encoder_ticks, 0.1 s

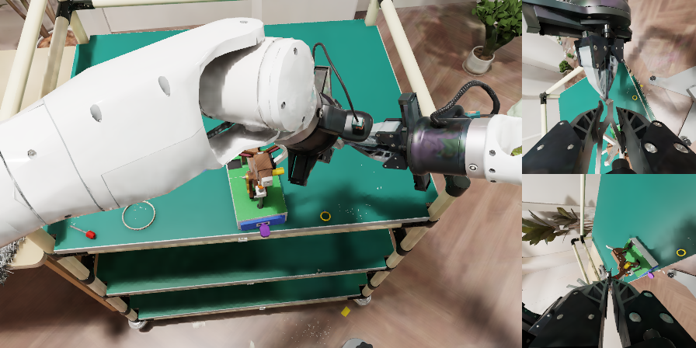R joints 42 -36 -68 -96 -165 31 1, 521 -164 249, 47 73 -50, -42 -31 -85, 7. L joints -12 -74 9 -80 -35 30 -46, 512 -124 269, 30 -46 -83, -83 30 -47, 23. Camera 179 6 746, 51 -5 -86, -9 -100 1
2525,1635,1275,956,166,2398,2062,7,1910,1211,2145,1141,1649,2390,1530,23

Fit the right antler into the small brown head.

2525,1635,1275,956,166,2398,2062,0,1918,1200,2150,1152,1653,2384,1534,21
